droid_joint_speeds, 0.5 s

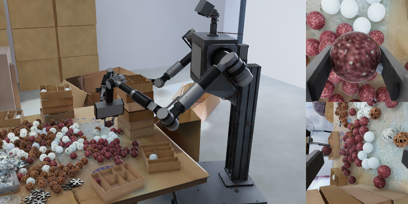R joints 139 -88 -66 -50 48 99 -13, 660 -204 185, 21 88 -43, 15 -46 -87, 70. L joints -139 -79 147 -81 -56 81 20, 604 119 152, 7 -40 -92, -96 -27 5, 36. Camera 531 1773 881, -10 -93 -34, -99 11 0

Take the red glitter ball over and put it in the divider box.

[0.23, 0.21, -0.28, 0.08, -0.19, 0.28, -0.26, 0.15, 0.16, 0.15, 0.09, -0.58, 0.23, 0.82, -0.52, 0.61]
